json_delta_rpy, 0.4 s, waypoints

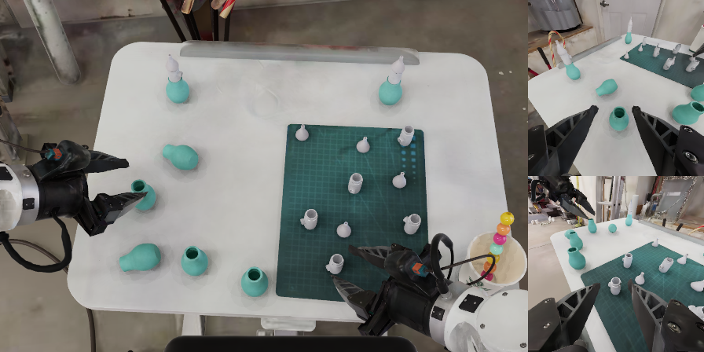R 317 -82 46, 54 66 -53, 77 -63 0, 43. L 425 227 73, 47 -61 -64, -81 -58 -3, 59. Camera 0 0 855, 49 4 -87, 3 -100 -2

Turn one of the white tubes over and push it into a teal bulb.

{"right": {"position": {"x": 13.1, "y": 10.9, "z": -32.1}, "rotation": {"roll": 0.1, "pitch": 0.0, "yaw": -0.2}, "grip": 0.50}, "left": {"position": {"x": 5.2, "y": -15.0, "z": -49.2}, "rotation": {"roll": 0.3, "pitch": 0.4, "yaw": -0.3}}}
